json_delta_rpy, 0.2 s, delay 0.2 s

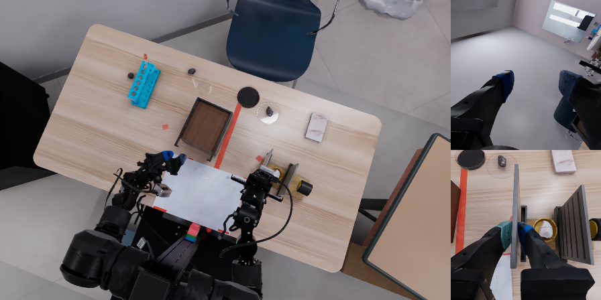R 329 -151 157, 76 -7 -65, -9 -100 0, 5. L 280 107 234, 61 -61 50, 16 -52 -84, 50. Camera 216 -62 1137, 14 5 -99, 33 -94 0

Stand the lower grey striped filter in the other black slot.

{"right": {"grip": 0.00}}
